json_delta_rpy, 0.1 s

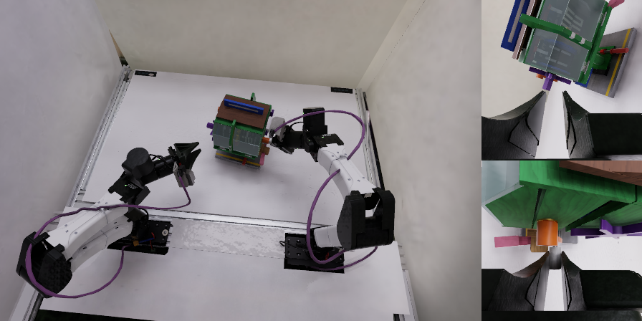R 328 -131 159, 32 77 -55, 94 -18 29, 14. L 243 121 210, 55 -83 -6, -46 -25 -85, 24. Camera -161 -50 922, 47 3 -88, 10 -99 2

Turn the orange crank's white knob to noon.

{"right": {"rotation": {"roll": 0.1, "pitch": -0.1, "yaw": -0.1}, "grip": 0.00}}
